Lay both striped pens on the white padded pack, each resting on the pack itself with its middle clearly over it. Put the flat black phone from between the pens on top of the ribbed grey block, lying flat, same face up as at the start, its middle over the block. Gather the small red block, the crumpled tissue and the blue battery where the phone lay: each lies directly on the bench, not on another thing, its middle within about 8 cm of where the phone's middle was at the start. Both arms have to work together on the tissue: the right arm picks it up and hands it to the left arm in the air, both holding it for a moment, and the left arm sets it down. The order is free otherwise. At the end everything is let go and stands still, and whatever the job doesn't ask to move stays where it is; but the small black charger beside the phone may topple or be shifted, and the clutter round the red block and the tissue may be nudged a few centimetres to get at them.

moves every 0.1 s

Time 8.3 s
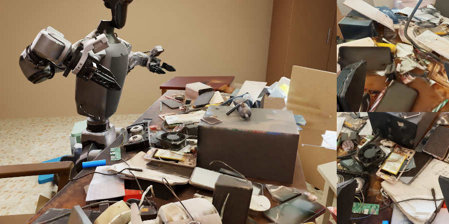C519 R468549445578557526528505404080e407540465 L502572597581524447446496416080e435580595

L498503498503503501460
L497507497507507502460
L495512495512512504461
L494514493514515505480e488482517
L493516492515516505492e486479519
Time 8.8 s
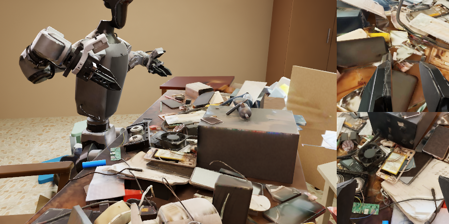C519 R468549445578557526528505404080e407540465 L500576595571537441435504424028e433577598

L493515490514517504500
L495513490514518503500
L494515492516517504500
L492516494517516505500e497479517
L492516494516516505500e496475518
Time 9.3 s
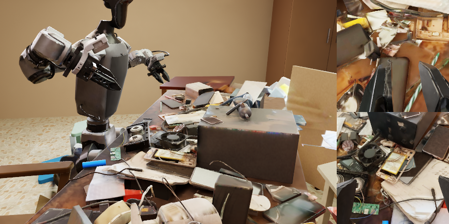C519 R468549445578557526528505404080e407540465 L497583591551557436417514446027e431570605

L493515493515517505500
L494513492514517504500
L493515495516516504500
L492516495516516505500e506477515
L495510497511510503500e503478513
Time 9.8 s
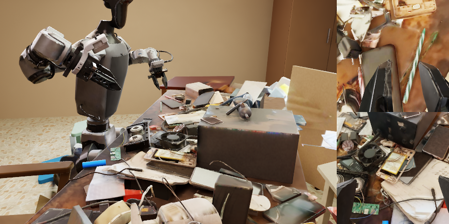C519 R468549445578557526528505404080e407540465 L493590589530575441405516472027e432562611

L497508496509509502500
L498506495507509501500
L497507496509510502500
L498504499506506501500e505487507
L499504500506505501500e505487506
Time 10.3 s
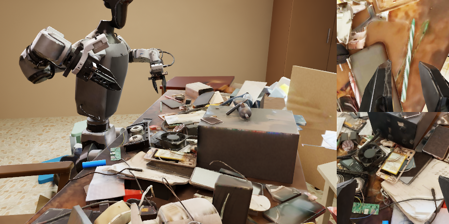C519 R468549445578557526528505404080e407540465 L491594587520582447402514486027e435556615

L500503499505505501500
L501503498505505500500
L500503499505505500500
L499503500505505501500
L500503500505505501500
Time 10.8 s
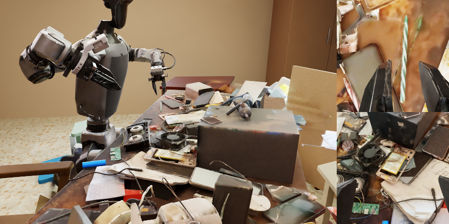C519 R468549445578557526528505404080e407540465 L490596586513586451401512495027e437553616

L500502500504503500500
Le502494502
L502499501e501495502
L503498502
L504497500
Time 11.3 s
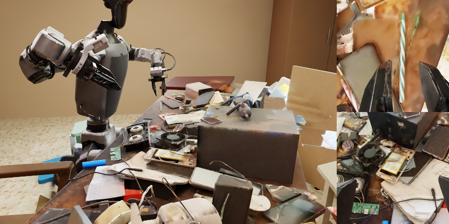C519 R468549445578557526528505404080e407540465 L490597586512587453401512497027e438552617

L503497501
L502498502
L502498501
L502499501
hold
